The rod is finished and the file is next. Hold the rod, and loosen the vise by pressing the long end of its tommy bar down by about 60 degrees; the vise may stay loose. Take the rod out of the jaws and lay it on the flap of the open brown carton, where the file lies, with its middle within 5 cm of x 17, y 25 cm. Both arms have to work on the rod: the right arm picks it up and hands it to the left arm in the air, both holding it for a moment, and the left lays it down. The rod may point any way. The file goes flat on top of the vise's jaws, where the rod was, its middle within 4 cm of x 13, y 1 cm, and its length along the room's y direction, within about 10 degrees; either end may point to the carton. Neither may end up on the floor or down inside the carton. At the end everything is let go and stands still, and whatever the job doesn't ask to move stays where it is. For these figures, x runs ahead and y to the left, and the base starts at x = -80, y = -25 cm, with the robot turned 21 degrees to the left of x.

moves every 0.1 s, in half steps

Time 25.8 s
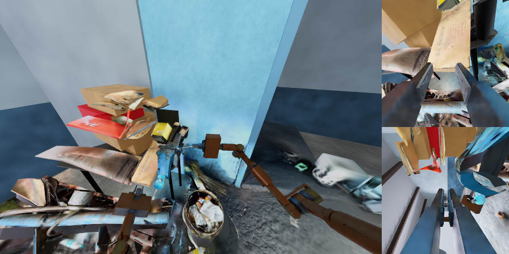C528 R505604382400497501497600499003e619634314 L423659351477527594590543510029e379648225 E500527

R526494497502490500500 L490474500499496514500
R526494497500488498500 L490476500499494514500
R526492497500488498500 L492474500501494514500
R526492497500488498500 L492474500501496514500e495504524
R526494497500490498500 L492476500499496512500e491502528
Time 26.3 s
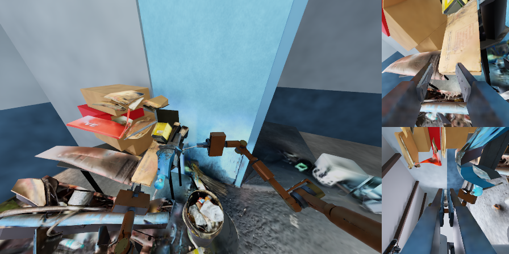C528 R511602381400498491498600499003e622631318 L421653351470523593583554513029e380649228 E500527

R524492497502490498500 L492474502499496514500
R524492499502490498500 L490474500501496514500
R514494501500494500500 L494486500502498506500
R510492500500496500500 L496486500500496506500
R514486499500496500500 L492476500499494512500e499502524
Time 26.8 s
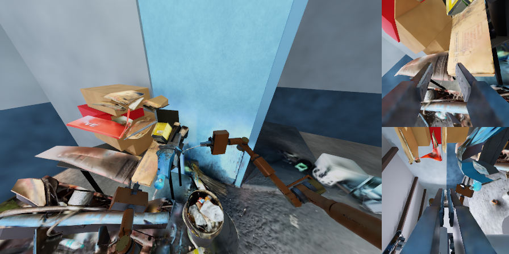C528 R516600380401499483499600500003e624628321 L418647351464519591576563517029e381650231 E500527

R512482499 L492474500501496514500e493502528
R508482500 L492474500501496514500
R504488500 L492480500502496510500
R502494500 L496486500500498506500
Re490502500 L496490500500498506500
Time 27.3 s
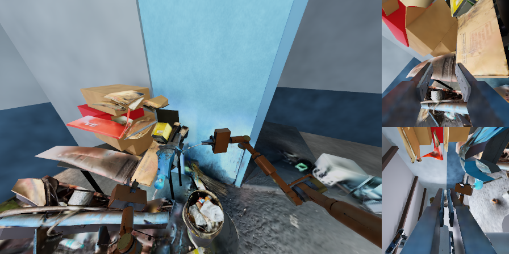C528 R518597380402499483499600500003e625627322 L416641351459515590568570519029e381650235 E500527

Re490502500 L498492500e491500520
L498492500500498504500e487500521
L498492502
L498492500500500504500
L498492500500500506500
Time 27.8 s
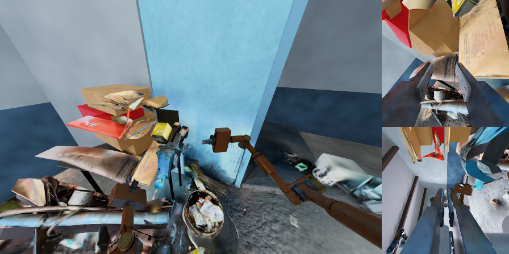C528 R518596381402499483499600500003e624627322 L415639351457514589566573520029e380650238 E500527

L496492500
L496492500502498504500
L498494500
L498494500500498504500
L498492500e493500518
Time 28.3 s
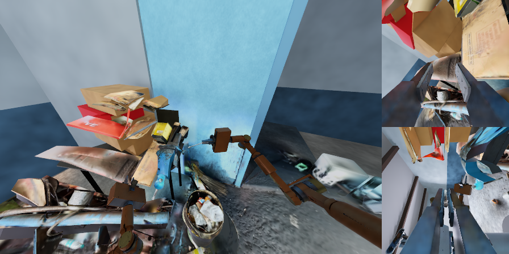C528 R518596381402499483499600500003e624627322 L415637351456512589563575521029e380650239 E500527

L498492500500498504500e491500520
L498496500
hold
hold
hold
L500496506500500502500e502500506
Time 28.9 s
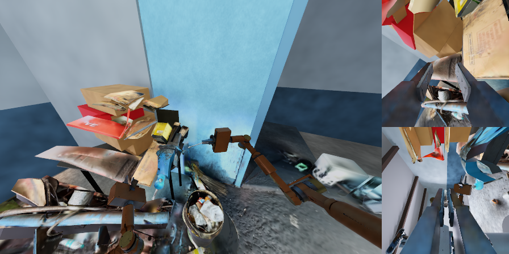C528 R518596381402499483499600500003e624627322 L415637350455511589562576522029e379650242 E500527

L497488518500496508500e513502525
L494474534497488516500e528504549
L490460550497484522500e541504572
L493448558495480526500e550500586
L495436562491476528500e561494603
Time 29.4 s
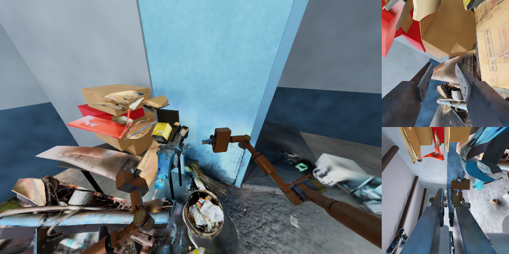C528 R518596381402499483499600500003e624627322 L412627362441504581541588525029e389650259 E500527

L499426564489474528500e569486611
L503422558485472525500e573476613
L510416552481472523500e577466616
L516414547479474519500e577456608
L520418537477476515500e574450597
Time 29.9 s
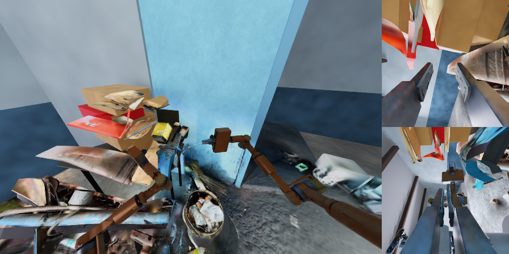C528 R518596381402499483499600500003e624627322 L413607375422502562514598514029e408643287 E500526

L523424527475480513500e568448585
L523430519478484509500e561448573
L522444511482486505500e549454556
L520456509486490503500e538462542
L512474505492496502500e521478521
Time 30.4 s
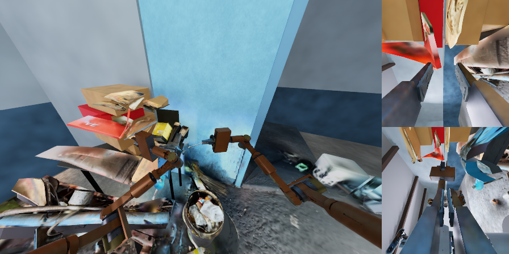C528 R518596381402499483499600500003e624627322 L418592379414506551506600498029e421632303 E500526

L504490502e508492508
hold
hold
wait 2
L498500502500498500495
L494502504500498502495
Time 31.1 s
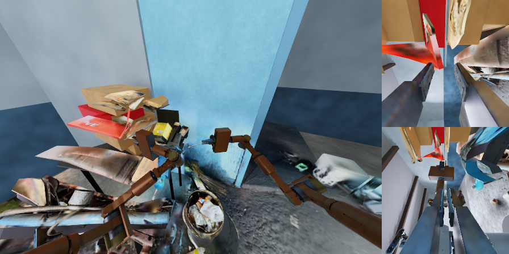C528 R518596381402499483499600500003e624627322 L418591380414507550506600497025e421631304 E500526

L488502507500500504492e465490524
L479504511500498504493e453486532
L477504513
L479502513502498504500
L486502509
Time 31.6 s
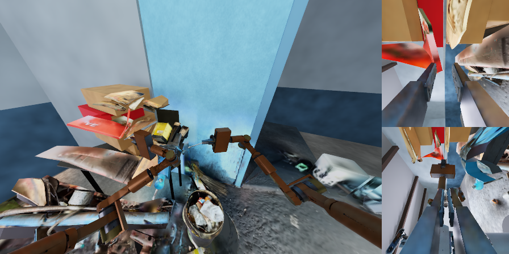C528 R518596381402499483499600500003e624627322 L414593382413504548503600497019e414629308 E500526

L486502507500498504500e469488521
L486504509e465486524
L486502509
L490500506
L492500504500500502500
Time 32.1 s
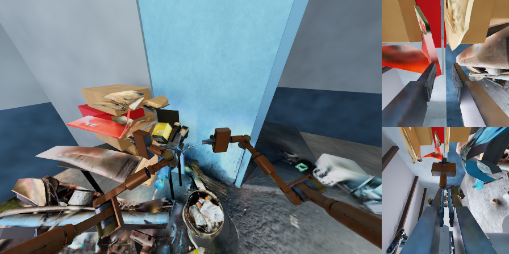C528 R518596381402499483499600500003e624627322 L411593384412503548501600497019e409628311 E500526

L490500506e479490515
L488502507e477488517
L490500508
L492500504500498502500
L492500504
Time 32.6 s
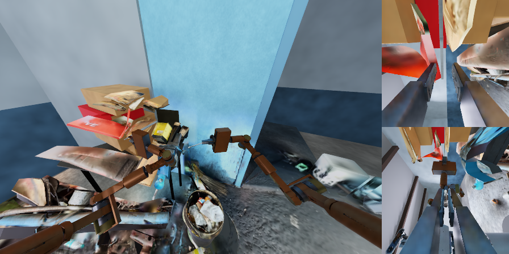C528 R518596381402499483499600500003e624627322 L408594385412502548500600496019e405627313 E500526

L492500506
L492500506e485490511
L494500504e483490513
L492498504
L492500504
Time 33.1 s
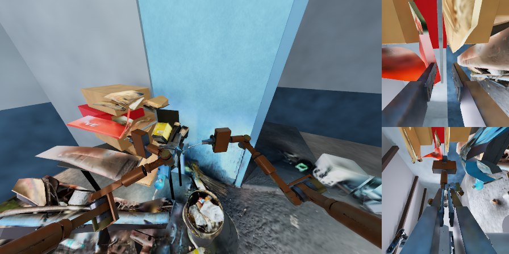C528 R518596381402499483499600500003e624627322 L406594387412501548500600496019e402625315 E500526

L494500504
L494500504
L492500504
L492500506
L494500506
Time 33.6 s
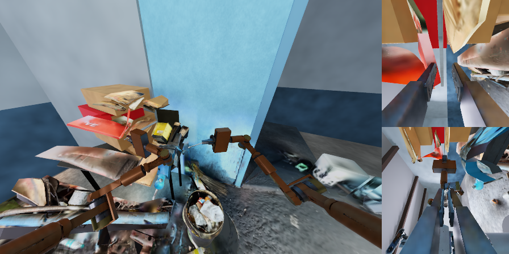C528 R518596381402499483499600500003e624627322 L405594387412501548500600496019e401625315 E500526

L496500502500498502500e490492510
Le490492510
L498500502502500500495
L498500502502500500495
L498500500500500500492
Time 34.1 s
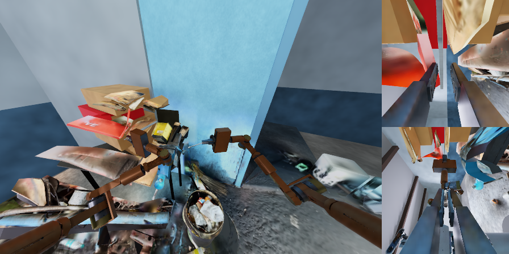C528 R518596381402499483499600500003e624627322 L404594388412501548499600497013e400624316 E500526

L500500500500500500492
L500500500500500500495
L500500500500500500495
hold
hold
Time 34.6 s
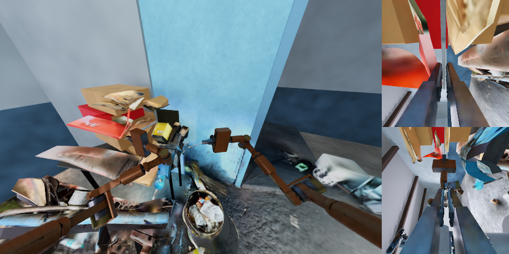C528 R518596381402499483499600500003e624627322 L405593388412501548499600497004e400624317 E500526

hold
L500500500500500500505
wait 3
L502496500
L502492498
L506488496
L510484494500502500500
L516486495500508500500
L520488493500514500500
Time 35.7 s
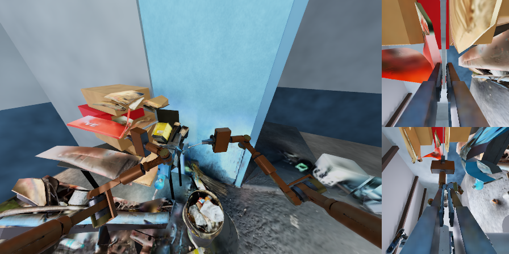C528 R518596381402499483499600500003e624627322 L407590387414501551499600496004e400624317 E500526

L524492493500518500500
L526496493502522498500
L524498493502522498500
L524500491500522500500
L526500493500522500500
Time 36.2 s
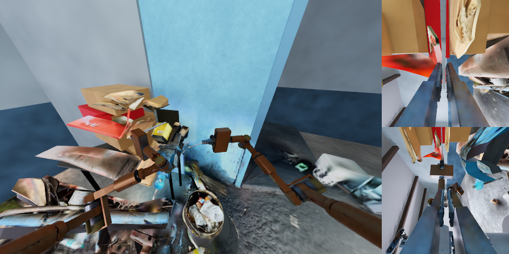C528 R518596381402499483499600500003e624627322 L413589385424502565499600496004e397626314 E500526

L526500493500522500500
L524502499500524500500
L522506505500526498500
L518512509500528498500
L517514513502530500500
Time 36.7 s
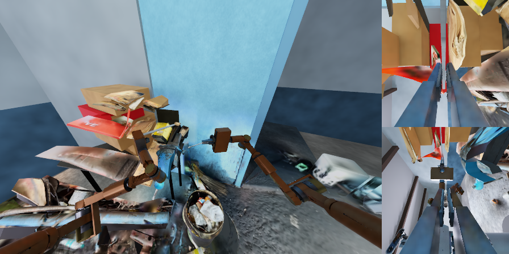C528 R518596381402499483499600500003e624627322 L420590386445502584499600497004e389630309 E500527

L517516515502530500500
L515516517500530498500
L515516517500530498500
L517516515500530500500
L517516515500530500500
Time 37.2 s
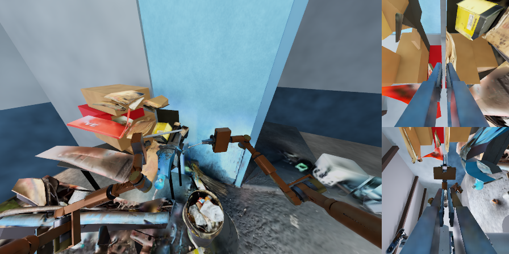C528 R518596381402499483499600500003e624627322 L425595390472502596499600498004e373631303 E500527

L515516515500528498500
L515516515500528500500
L517514515500530500500
L515514515500530498500
L515514515500530498500
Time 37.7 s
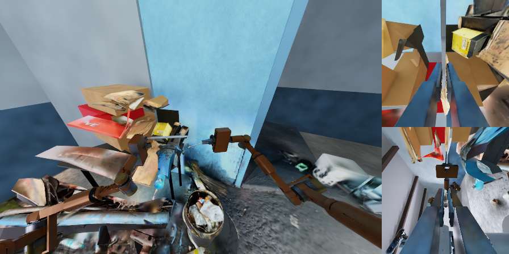C528 R518596381402499483499600500003e624627322 L430598394498502600499600498004e357628298 E500527

L515516515500530500500
L515514515500528500500
L506508510500516500500e471492485
L506508508500514500500e475494485
L512512511500520500500
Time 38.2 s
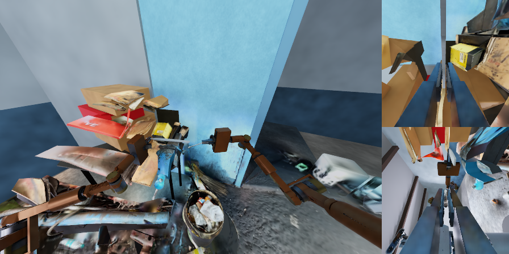C528 R518596381402499483499600500003e624627322 L435601398522501597499600499004e344622294 E500527

L510510508500518500500
L506510508500514498500
L504514508500514498500
L504512510500514500500
L502506506500508500500
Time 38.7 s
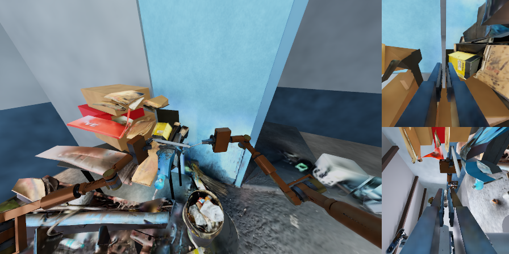C528 R518596381402499483499600500003e624627322 L436604400535501594499600499004e337618292 E500527

L500506504500506500500
L502510506500508500500
L500510508500508500500
L500508506500508498500
L500508504500506498500
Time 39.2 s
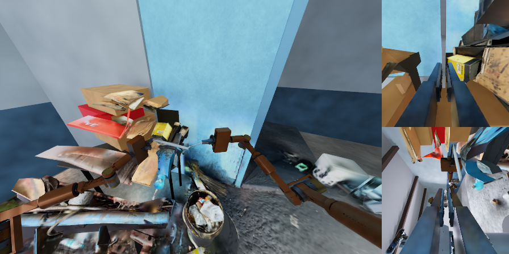C528 R518596381402499483499600500003e624627322 L437606402541501591500600499004e335617291 E500527

L502506502
L502504502500504500500
L502504504500506500500
L500506506500506500500
L500506504
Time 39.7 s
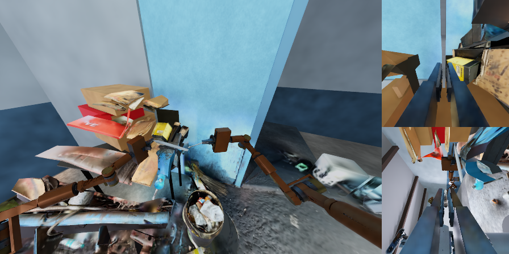C528 R518596381402499483499600500003e624627322 L437608403546501589499600499004e334617290 E500527

L500508504500504500500
L502506504500506498500
L500506504500506498500
L502506504
L502508504500504500500
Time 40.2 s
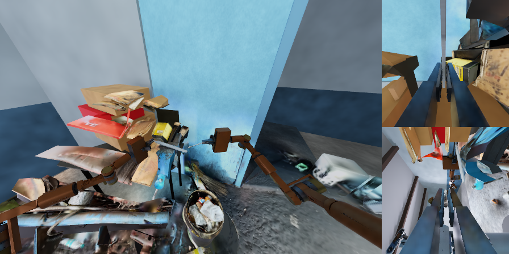C528 R518596381402499483499600500003e624627322 L437610404549500587499600500004e334618289 E500527

L502506502500506500500
L500504502
hold
hold
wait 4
L500504500
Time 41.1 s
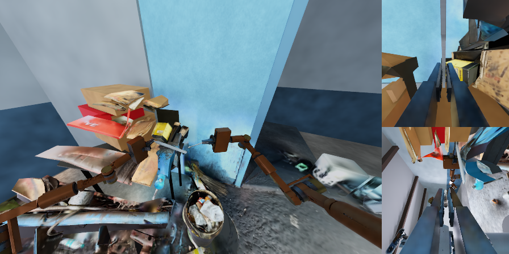C528 R518596381402499483499600500003e624627322 L437610404551500586499600500004e334618288 E500527

L502506498498502500500
L504512496
L502516498
L502516498
L502514498
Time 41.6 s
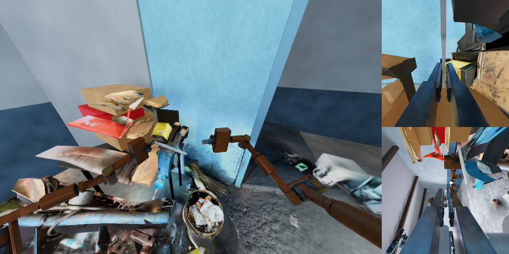C528 R518596381402499483499600500003e624627322 L437613404552501585499600499004e335620287 E500527

L502508498
L500506498
L498502500500502500535
L500502498500502500535
L500502498500500500517
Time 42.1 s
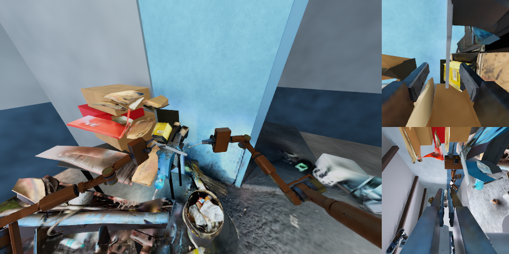C528 R518596381402499483499600500003e624627322 L438613403553500585500600499039e336621286 E500527

hold
L496502496
L492500492
L491502484
L489502479
